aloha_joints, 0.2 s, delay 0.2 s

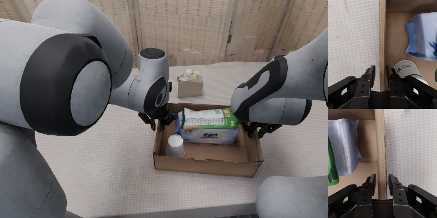R joints -27 -10 23 -164 10 155 -47, 356 -287 109, 1 0 -100, -18 -98 0, 23. L joints -25 6 0 -144 0 149 -60, 421 56 108, -1 1 -100, -18 -98 -1, 21. Camera -112 44 825, 65 -2 -76, -7 -100 -3
[-0.439, 0.104, 0.006, -2.514, 0.008, 2.605, -1.049, 0.25, -0.467, -0.179, 0.403, -2.863, 0.169, 2.705, -0.824, 0.27]

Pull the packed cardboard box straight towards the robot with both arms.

[-0.444, 0.109, 0.012, -2.505, 0.001, 2.609, -1.039, 0.48, -0.473, -0.175, 0.409, -2.857, 0.165, 2.692, -0.819, 0.47]
